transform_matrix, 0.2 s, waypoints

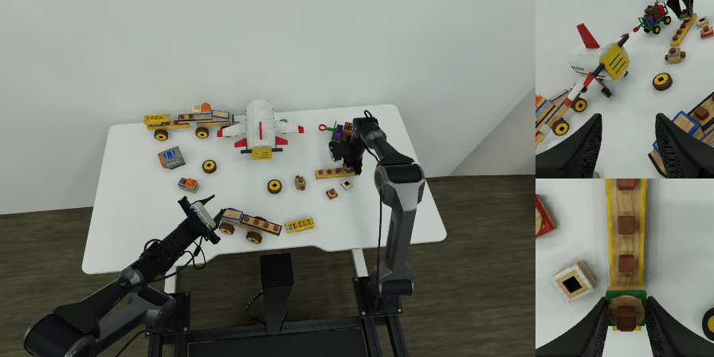R 431 -305 46, 0 1 -100, 100 3 0, 30. L 245 144 192, 75 -57 -35, -66 -56 -50, 45. Camera -145 19 1007, 50 -3 -87, -7 -100 -1
right matrix: -0.025 1.000 -0.002 0.431 1.000 0.025 0.006 -0.305 0.006 -0.002 -1.000 0.046; gripper: 0.030
left matrix: -0.090 -0.657 0.749 0.245 -0.603 -0.562 -0.566 0.144 0.793 -0.502 -0.346 0.192; gripper: 0.045

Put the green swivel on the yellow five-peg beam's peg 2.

right matrix: -0.022 1.000 -0.002 0.432 1.000 0.022 0.006 -0.304 0.006 -0.002 -1.000 0.040; gripper: 0.000
left matrix: -0.090 -0.658 0.748 0.245 -0.603 -0.562 -0.567 0.144 0.793 -0.502 -0.346 0.192; gripper: 0.046
